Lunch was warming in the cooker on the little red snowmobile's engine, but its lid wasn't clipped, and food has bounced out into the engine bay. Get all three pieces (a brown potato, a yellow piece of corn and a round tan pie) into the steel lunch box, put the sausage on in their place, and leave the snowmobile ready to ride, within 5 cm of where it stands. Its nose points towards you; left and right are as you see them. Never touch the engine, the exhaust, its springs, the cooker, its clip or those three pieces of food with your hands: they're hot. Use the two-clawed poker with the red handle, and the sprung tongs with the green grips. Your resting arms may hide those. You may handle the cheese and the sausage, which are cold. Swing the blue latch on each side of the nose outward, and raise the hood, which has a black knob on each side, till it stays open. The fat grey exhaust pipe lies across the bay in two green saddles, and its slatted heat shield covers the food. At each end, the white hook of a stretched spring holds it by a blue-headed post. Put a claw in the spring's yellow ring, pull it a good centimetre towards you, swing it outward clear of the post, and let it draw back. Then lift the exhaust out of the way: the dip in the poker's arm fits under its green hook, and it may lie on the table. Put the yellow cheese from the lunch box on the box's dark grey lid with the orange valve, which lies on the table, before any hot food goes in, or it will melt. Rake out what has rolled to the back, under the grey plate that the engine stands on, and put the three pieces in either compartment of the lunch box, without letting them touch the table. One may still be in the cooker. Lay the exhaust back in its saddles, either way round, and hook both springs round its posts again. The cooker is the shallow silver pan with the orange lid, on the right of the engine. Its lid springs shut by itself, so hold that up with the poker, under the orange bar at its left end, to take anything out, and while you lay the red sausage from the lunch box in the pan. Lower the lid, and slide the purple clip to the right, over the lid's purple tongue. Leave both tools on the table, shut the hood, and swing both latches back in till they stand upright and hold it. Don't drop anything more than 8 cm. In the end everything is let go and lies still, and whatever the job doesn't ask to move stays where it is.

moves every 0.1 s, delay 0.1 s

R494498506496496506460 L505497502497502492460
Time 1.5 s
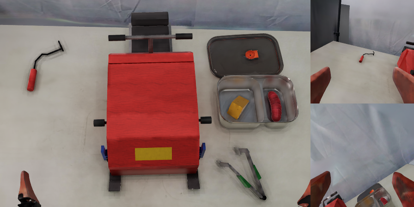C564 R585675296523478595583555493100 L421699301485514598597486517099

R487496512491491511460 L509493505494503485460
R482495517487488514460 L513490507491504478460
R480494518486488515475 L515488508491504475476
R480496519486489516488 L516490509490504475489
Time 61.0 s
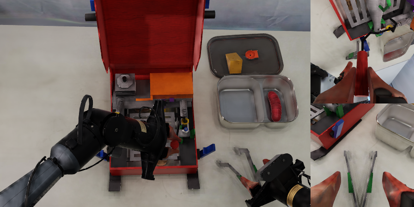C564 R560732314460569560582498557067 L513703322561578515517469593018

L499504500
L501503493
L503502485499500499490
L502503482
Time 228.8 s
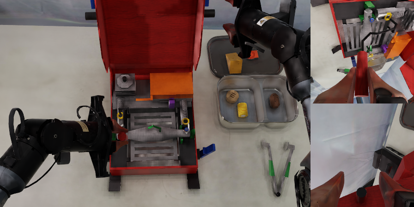C564 R543674394466554577502582443057 L484699325554578531492468594018

L501511500
L501514499
L501513500
L501513500
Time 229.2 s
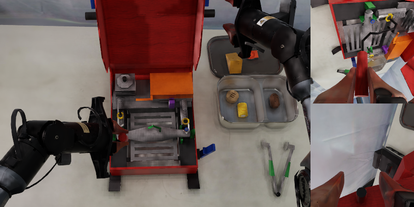C564 R543674394466554577502582443057 L484700325554578532492468594018

L501513500
L501513499
L501511499
L501508500
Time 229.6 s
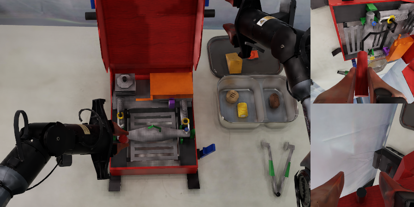C564 R543674394466554577502582443057 L484702325554578532492468594018

L501507500
L501506499
L500503501498500500490
L499500502498499499490
L500501502
hold
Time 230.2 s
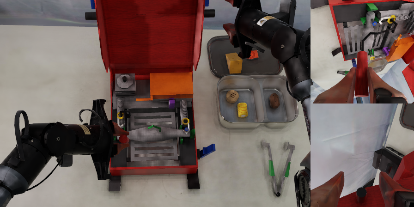C564 R543674394466554577502582443057 L484703325555577532491468594018

L500502501
L500502501
L500502501
L500503501
L499503500
L499503500
L499503500
L500503500
L500503500
L500503500
L500503500
L496505495498501501490
L493506490498502501490
L490507487498502501490
L489506485
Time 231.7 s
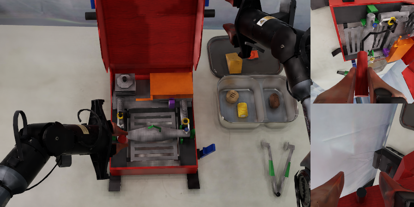C564 R543674394466554577502582443057 L483703325555578531491468594018

L493504485
L498505484
L498505479
L496506477498500501490
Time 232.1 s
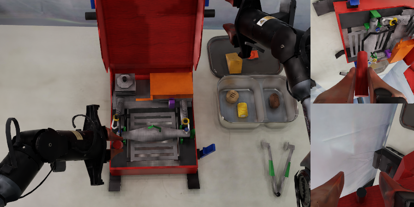C564 R543674394466554577502582443057 L481704322555577532492467594018

L496506477
L497505478
L497505480497500501490
L497505481497500501490
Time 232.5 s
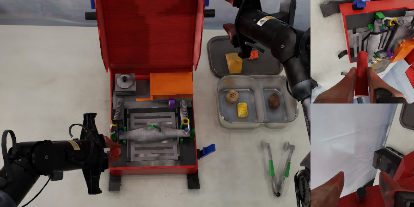C564 R543674394466554577502582443057 L480704318555577534492465593018

L497505482496500501490
L497505482496500501490
L497505484496500501490
L498505486496500501490
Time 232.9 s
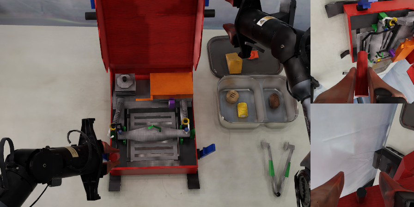C564 R543674394466554577502582443057 L479704315554577534492465593018

L498505489496500501490
L499504491496500500490
L500503492495499499490
L500503492495499499490
L500503492495500499490
L501503492495500499490
L501503491496500499490
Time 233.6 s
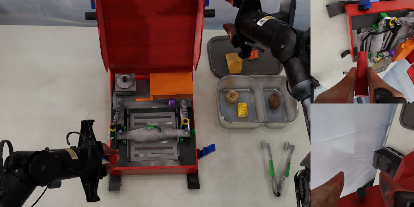C564 R543674394466554577502582443057 L479704315555576534491465593018

L501504491496500500490
L500504491496500500490
L500504492496500500490
L500504492496500500490
L500504491496500500490
L500504491496500500490
L500504492496500500490
L500504492496500500490
L500504491496500500490
L506505490494500501490
L513506489493501501490
L517506490493501501490
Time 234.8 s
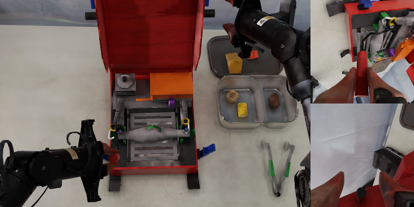C564 R543674394466554577502582443057 L480704315555576535490465593018

L519507491494501501490
L514507491494500501490
L508507491494500501490
L503507493493501501490
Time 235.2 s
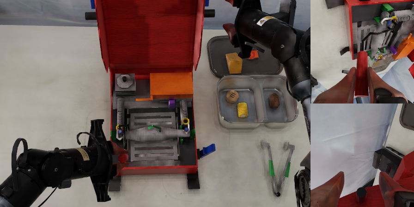C564 R543674394466554577502582443057 L484704315554577534490465593018

L501507496493502500490
L500507498493502501490
L500506499493502501490
L499504500493502501490
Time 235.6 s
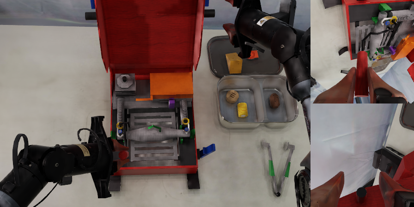C564 R543674394466554577502582443057 L484704317555577534490466593018

L498503501494502500490
L498501501494502500490
L497500502495502500490
L498501501496501501490
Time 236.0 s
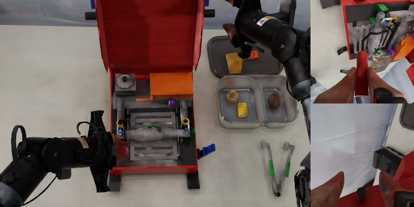C564 R543674394466554577502582443057 L484703319555577532490468594018

L499502499497501501490
L500503498497501501490
L500503497497501501490
L497491498
L494479498499500502490
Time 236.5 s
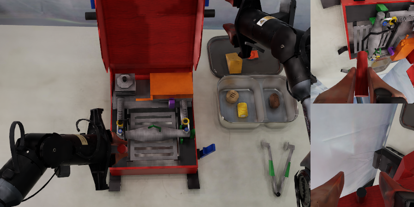C564 R543674394466554577502582443057 L484702319555578530491470595018

L491479497
L489485495500501501490
L487491496
L488494497
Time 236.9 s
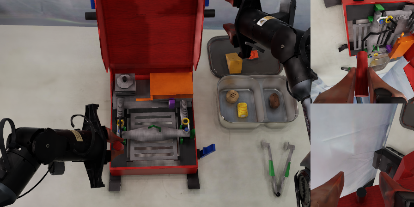C564 R543674394466554577502582443057 L481697319555578529491471595018

L490494497
L493494496
L495495497
L498496497
